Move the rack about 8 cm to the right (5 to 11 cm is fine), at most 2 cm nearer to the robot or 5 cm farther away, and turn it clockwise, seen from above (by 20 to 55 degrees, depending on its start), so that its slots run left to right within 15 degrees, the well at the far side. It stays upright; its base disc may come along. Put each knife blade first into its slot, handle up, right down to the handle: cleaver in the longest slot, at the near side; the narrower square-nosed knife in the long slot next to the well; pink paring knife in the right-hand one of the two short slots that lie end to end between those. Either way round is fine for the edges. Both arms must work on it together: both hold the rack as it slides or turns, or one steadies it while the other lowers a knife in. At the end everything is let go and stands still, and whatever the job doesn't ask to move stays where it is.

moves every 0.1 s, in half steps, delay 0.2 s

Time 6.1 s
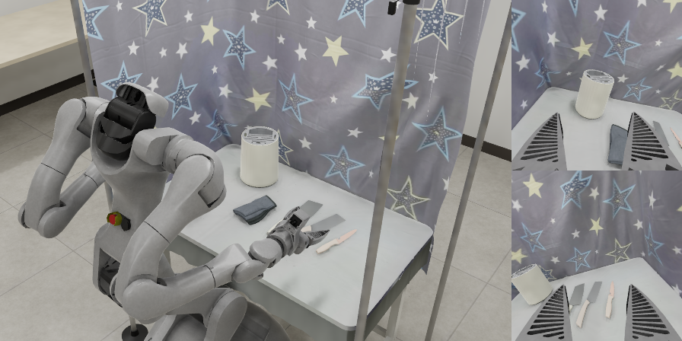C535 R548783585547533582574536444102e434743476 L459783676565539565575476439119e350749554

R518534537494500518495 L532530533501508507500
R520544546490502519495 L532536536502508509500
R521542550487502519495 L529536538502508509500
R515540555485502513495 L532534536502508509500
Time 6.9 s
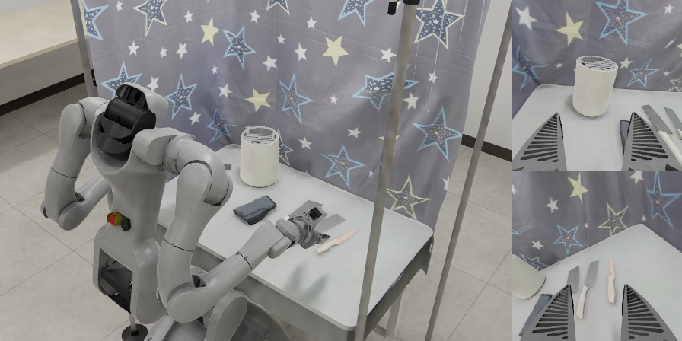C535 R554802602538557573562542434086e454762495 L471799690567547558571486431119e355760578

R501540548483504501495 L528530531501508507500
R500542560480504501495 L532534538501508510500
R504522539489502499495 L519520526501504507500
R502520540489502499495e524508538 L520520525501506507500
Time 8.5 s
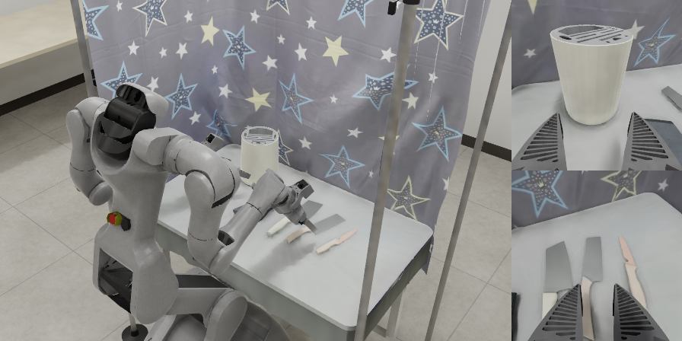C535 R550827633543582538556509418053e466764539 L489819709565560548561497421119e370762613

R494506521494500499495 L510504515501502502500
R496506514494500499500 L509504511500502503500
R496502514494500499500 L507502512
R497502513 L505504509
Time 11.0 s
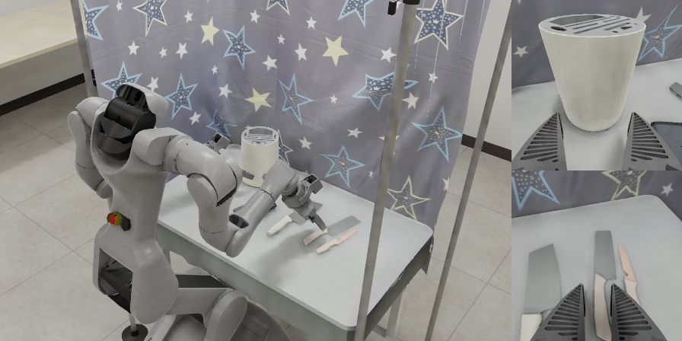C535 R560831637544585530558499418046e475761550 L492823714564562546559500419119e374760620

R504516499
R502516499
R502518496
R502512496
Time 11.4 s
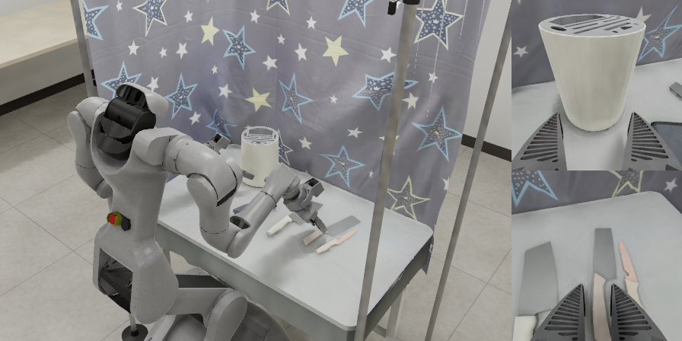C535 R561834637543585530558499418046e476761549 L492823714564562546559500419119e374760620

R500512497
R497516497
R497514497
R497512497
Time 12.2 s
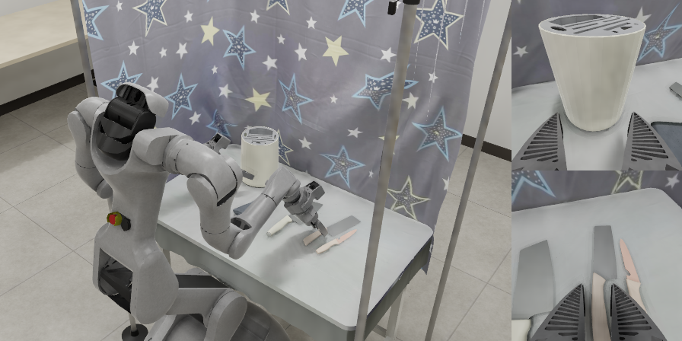C535 R562837637544585530557500418043e477762549 L492823714564562546559500419119e374760620

R499506496498500501491
R500504497498500501491
R500504497500500500491
R500502497500500500491
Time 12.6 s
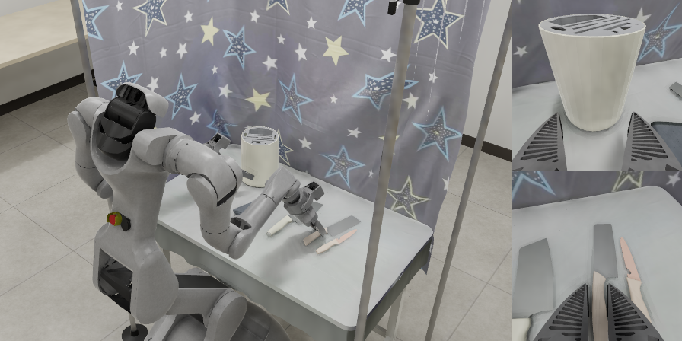C535 R561837637543585530558499418030e477762549 L492823714564562546559500419119e374760620

R500502497500500500491
R499502498500500500491
R499502498500500500491
R499502498500500500495
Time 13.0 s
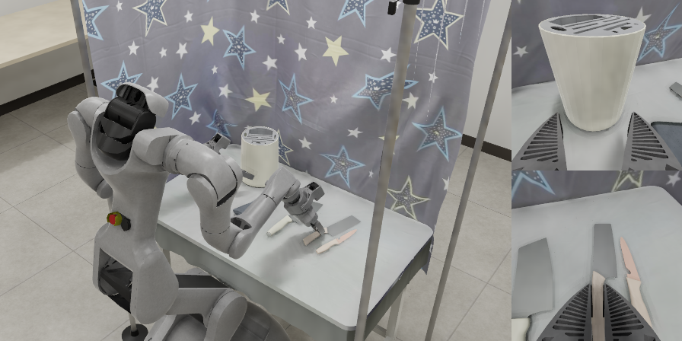C535 R561837637543585530557499418019e477762549 L492823714564562546559500419119e374760620

R499502498500500500495
R499502498500500500495
R499502498500500500506
hold
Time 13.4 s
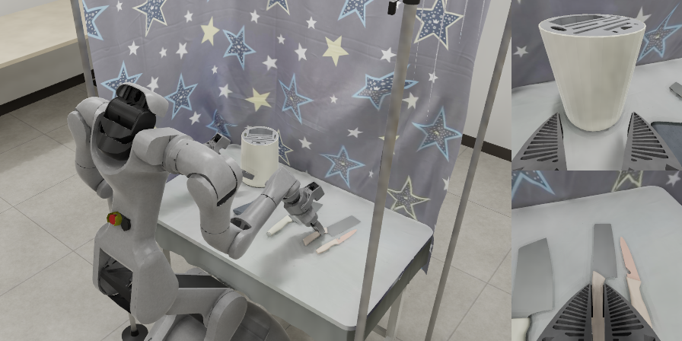C535 R561837637543585530557500418019e477762549 L492823714564562546559500419119e374760620

hold
R500500500498500501514
R500500500498500501511
R500500500500500500507
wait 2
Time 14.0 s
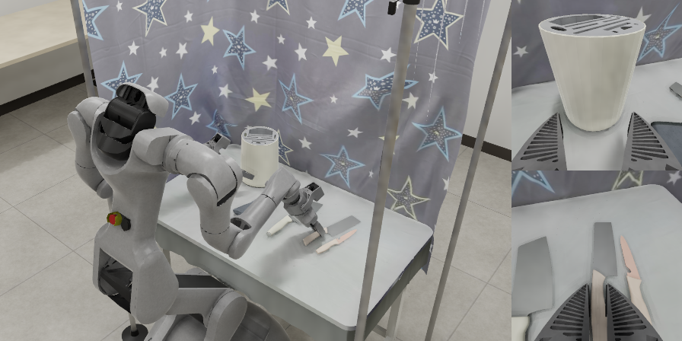C535 R561838637543585529558499418028e477762549 L492823714564562546559500419119e374760620

hold
R501500502
R500502500
R500502500500500500495
R498502501500500500495
R498502501500500500491
R498502501500500500491
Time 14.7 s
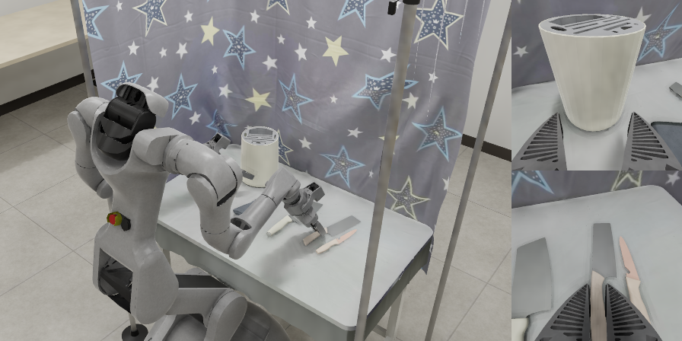C535 R561838637543585529557499418025e477762549 L492823714564562546559500419119e374760620

R497502500500500500491
R497502500500498500491
R497502500500498500495
R497502500498500501495
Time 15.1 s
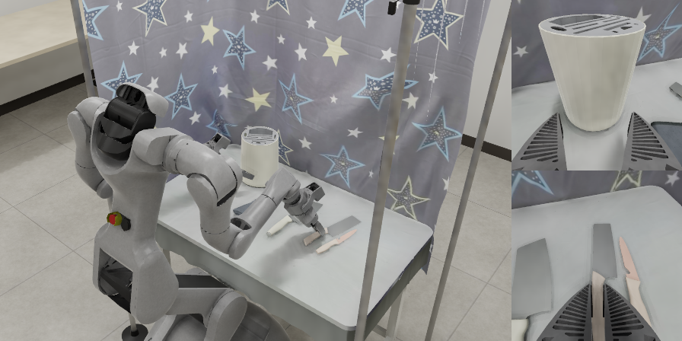C535 R562838637544585530557499418019e477762549 L492823714564562546559500419119e374760620

R497502500498500501495
R497502500500500500506
hold
hold
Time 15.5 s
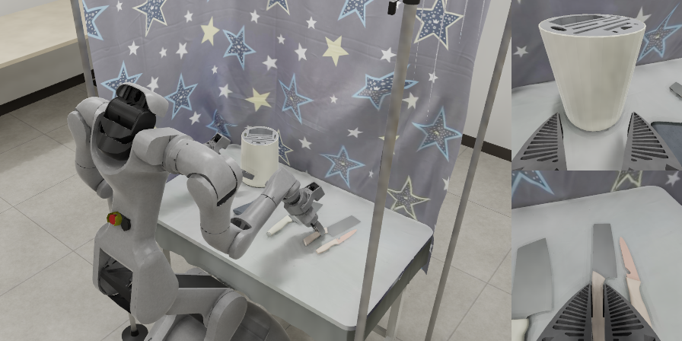C535 R562838637544585530557499418019e477762549 L492823714564562546559500419119e374760620

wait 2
R499482498 L508498506
R499462498 L516498513
R503456510499492490500 L520496517
R504458523500482482500 L521496519
R510460528500476474500 L518496516
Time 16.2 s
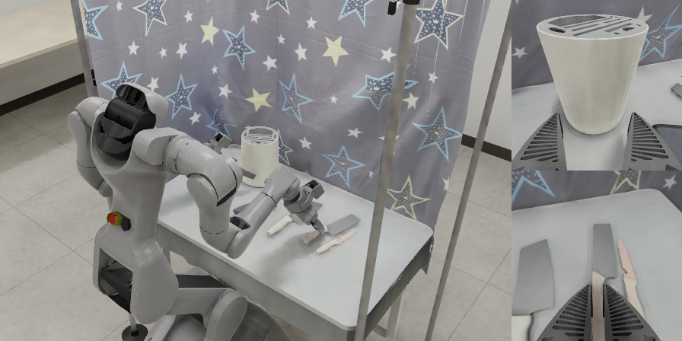C535 R561833637545584530559497419019e477762548 L494823716563562546559500419119e376760622

R517460530497474471500 L516496513
R518460534497474471500 L513496510
R521456537498474470500 L514498507
R523452540500474469500 L512498508500502500500
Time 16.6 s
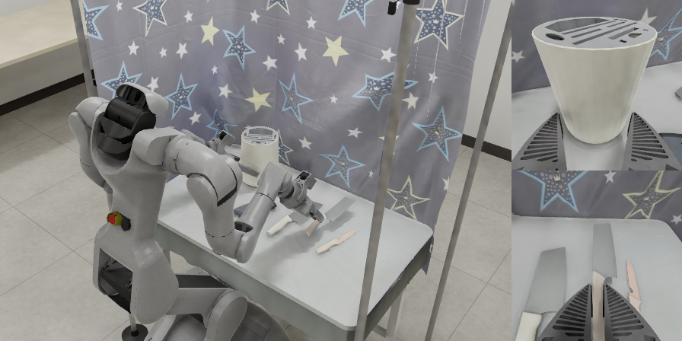C535 R561826644552576538572484433019e481765541 L497822719563562546559500419119e379759625

R522452542498472470500 L509498508500504500500
R520450543498472470500 L507498505500508500500
R521446545498472470500 L504498505500512500500
R520446546500472472500 L501498504500512500500
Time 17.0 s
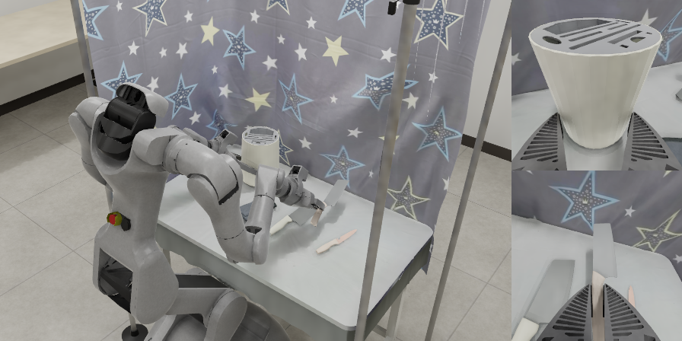C535 R562819652557566548580468449019e491766535 L499822720565562544556500417119e380758627

R520444546500472472500 L499498506500512500500
R518442547497472471500 L501498504499512498500
R517440548497472471500 L503498503499512498500
R515436550497472471500 L503498503500512500500
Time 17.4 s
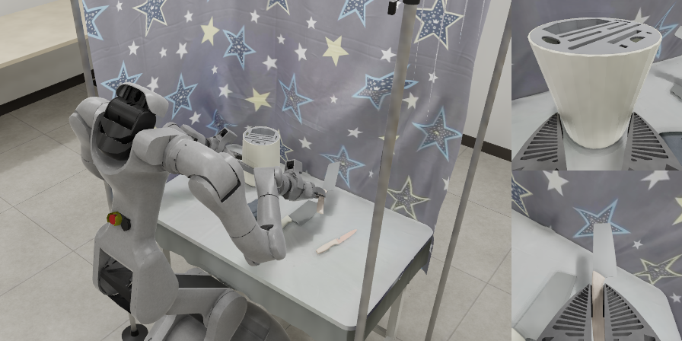C535 R563811661557557559581452468019e503764531 L499822721568562538549500413119e379755632

R515436550497472471500 L504498502500514500500
R515434550497472471500 L504498502500514497500
R512434549497472471500 L504496505500512497500
R510432549495470473500 L508498501500510500500
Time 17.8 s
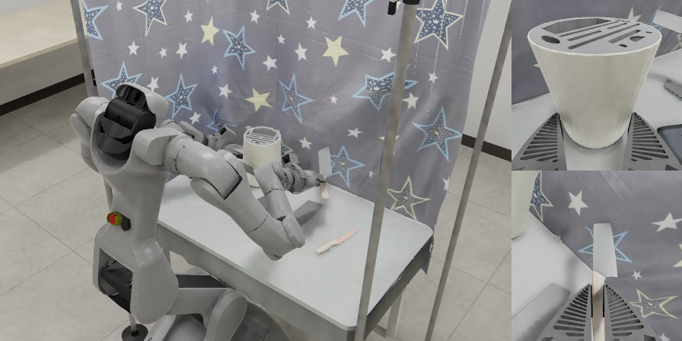C535 R564803670554549568576436487019e516758531 L499823721572562531540500408119e378751636

R507430549495470473500 L513498497500508500500
R507426549495472473500 L516496497499508498500
R501426548495472473500 L516498497499508498500
R498426548494472471500 L517496496500508500500
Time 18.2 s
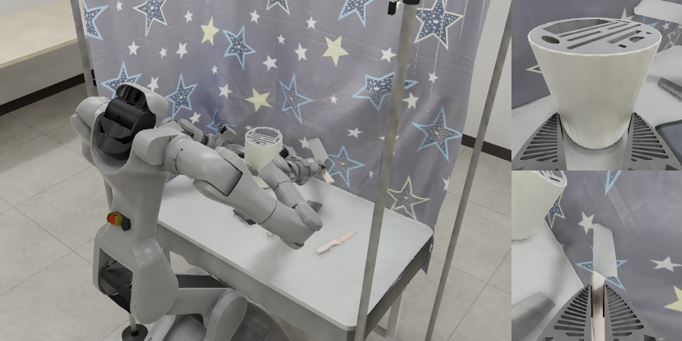C535 R563793679547545576564423506019e528750531 L501823721574562527534500406120e379749639

R497426547491474471500 L517498496500508500500
R496426545491474471500 L517498496500508500500
R493426545493474472500 L516498497500508500500
R489430543490474472500 L516496494500508500500
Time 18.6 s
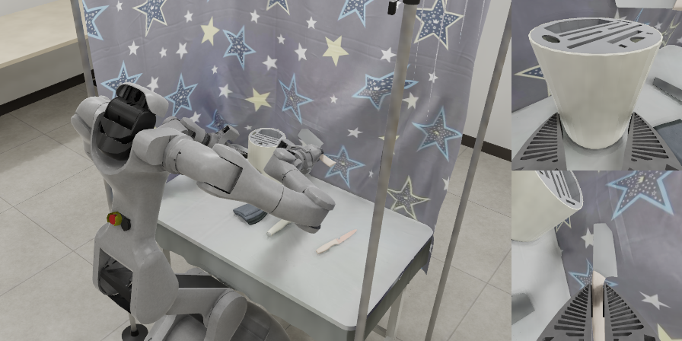C535 R561783686539543581545414524019e537740535 L504823720575562522529499404120e381747642

R488432541489474471500 L516496494502508499500
R489432540489476471500 L516496494502508499500
R487434537489478471500 L516498494500508500500
R481436537487478469500 L516498494500510500500
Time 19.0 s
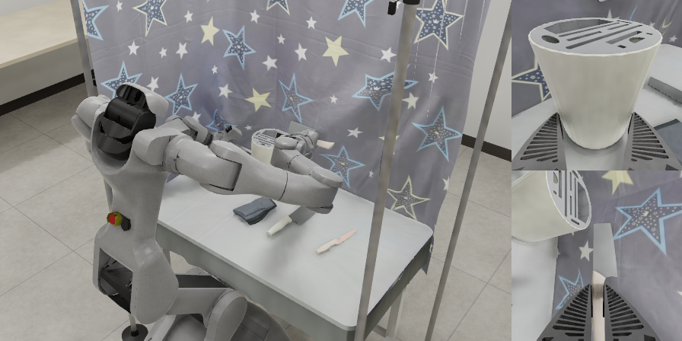C535 R558774693533545583522411539019e543728539 L507823718576562518523500403120e384745644

R478438536486478470500 L516496494500510500500
R475436536486478470500 L516496494500510500500
R473438533487480469500 L515496493500512500500
R470442530487480469500 L515496493500512500500
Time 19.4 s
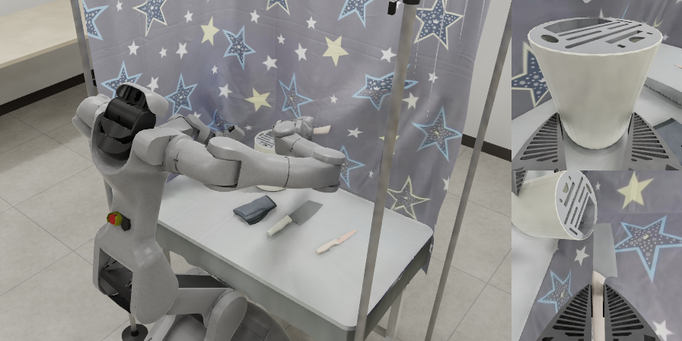C535 R554766698529549582497414552019e547717546 L510823717577562513516500401120e387743647

R469444528484480469500 L513496494500510497500
R471444527486480467500 L509496495500504497495
R469444528486482467500e492452538 L509498492500502500495
R468452524485482466500e491454539 L509498492500500500495
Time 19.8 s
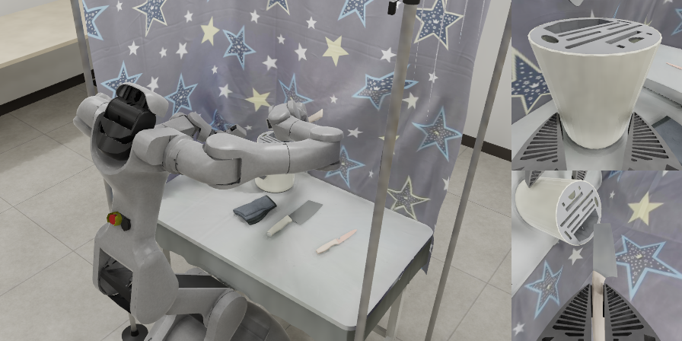C535 R548758703530552580471425559019e548706553 L512822716578562508510500401119e390741649

R463456521485482466500 L505500496
R466458518485482466500
R467454520485484466500
R467460517485484466500 L502500499500500500495
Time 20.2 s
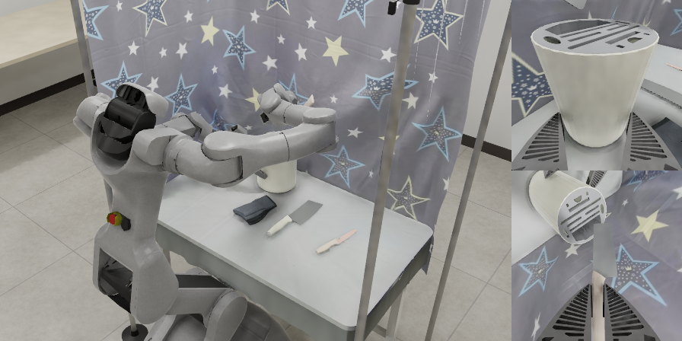C535 R542751706533554577448442563019e545696560 L513822715578562508510500400115e390741649

R464460517486484465500 L502500499500500500495
R467464514486484465500 L500502497500500500495
R467466514486484465500 L500502497500500500508
R479476509491490479500
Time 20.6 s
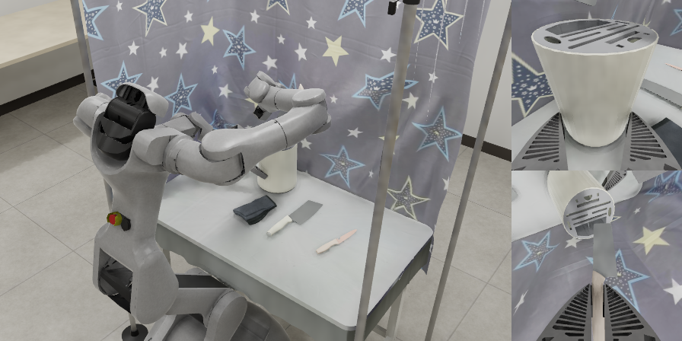C535 R536745708538555575431463562019e541687567 L513822715578562508510500400113e390741649

R481482508491490479500
R481488505487490472500
R482488507492492478500
R484488508492490481500
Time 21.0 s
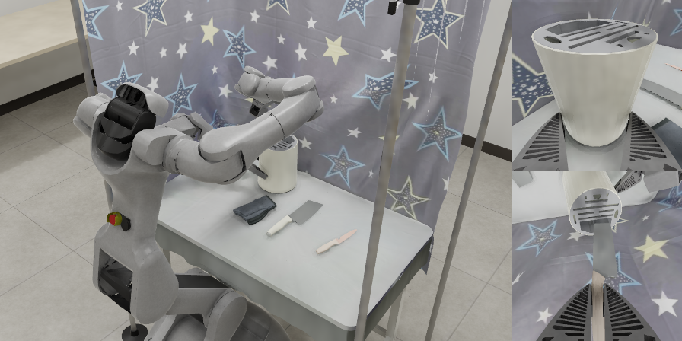C535 R533743709543554573422482559019e537681572 L513822715578562508510500400113e390741649

R487494506489490478500
R487492506492492481500
R493498504497496490500
R501502504498498494500
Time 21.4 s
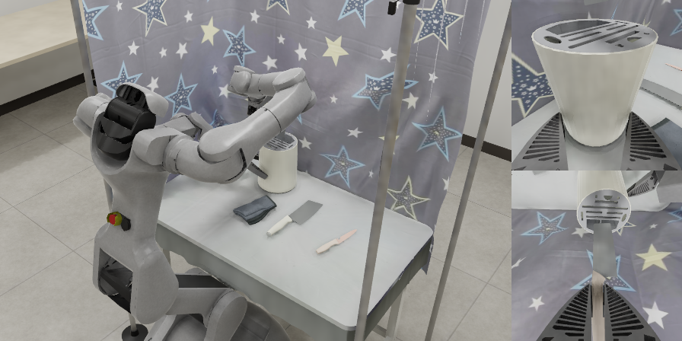C535 R530742710545553572417496555019e533678575 L513822715578562508510500400113e390741649

R503506503
R501510504499498496500
R500510503
R498506501
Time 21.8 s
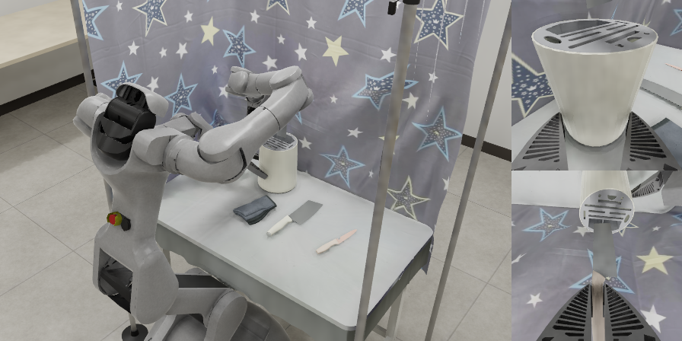C535 R530743710547552572416499555019e532678577 L513822715578562508510500400113e390741649

Re496490501
Re496490501
R495494504
R497498503
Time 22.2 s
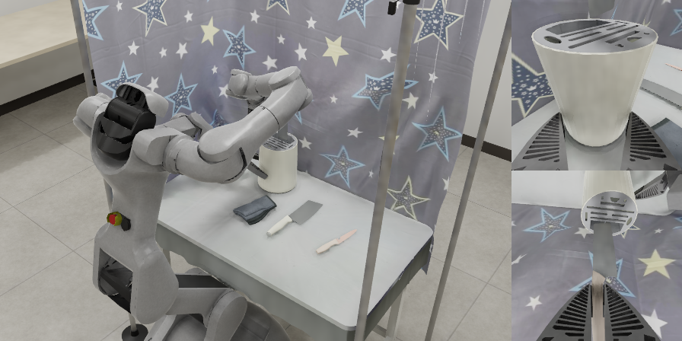C535 R530744710547552572416500555019e531678577 L513822715578562508510500400113e390741649

hold
hold
hold
hold
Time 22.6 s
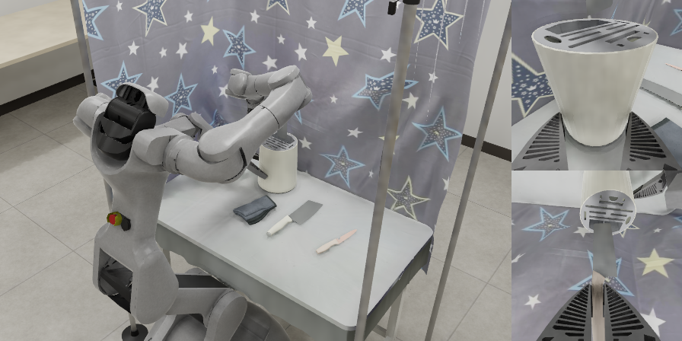C535 R530744710546552572416500554019e531677577 L513822715578562508510500400113e390741649

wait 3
R502502496499498498500
R504506492497496497500
R501504492
R499506496
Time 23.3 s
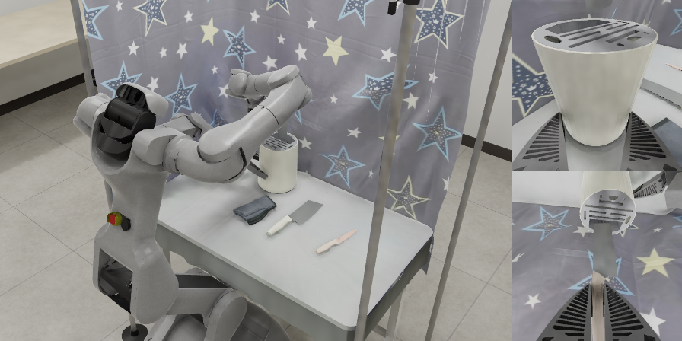C535 R530744710546552572416500554019e531677577 L513822715578562508510500400113e390741649

R500508500
R500512500
R497514500
R497514500
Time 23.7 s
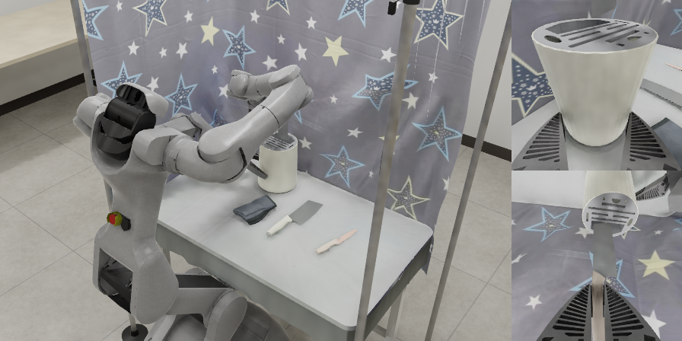C535 R531745709546552572415501553019e532677576 L513822715578562508510500400113e390741649

R498512501
R498514501
R498514501
R497516500e497500503
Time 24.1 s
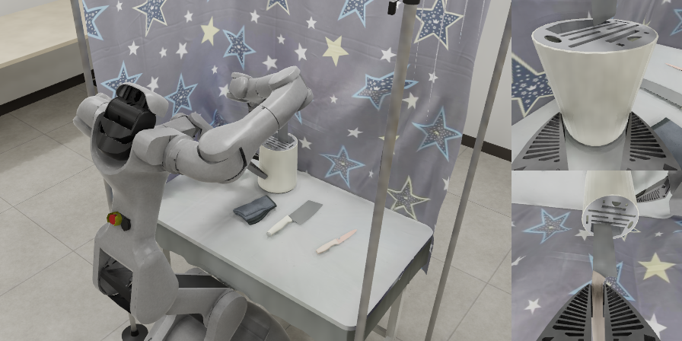C535 R531747709546552572415501553019e532678577 L513822715578562508510500400113e390741649

R498512501e497496503
R497502503
hold
hold
